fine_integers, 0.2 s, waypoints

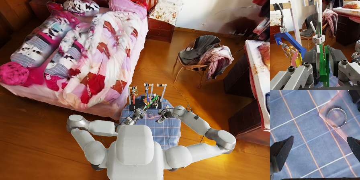R 406 -202 148, 17 42 -89, 89 -46 -5, 87. L 435 -84 322, 75 -63 -18, -64 -77 1, 17. Camera -100 -13 1442, 53 2 -84, 2 -100 -1
40600,-20192,14786,-24116,-14450,-5368,8698,43539,-8404,32153,20020,-7127,16559,1718

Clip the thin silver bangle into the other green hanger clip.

42454,-19974,11473,-24857,-13628,-5597,8723,44249,-10692,33022,20718,-6329,17111,0
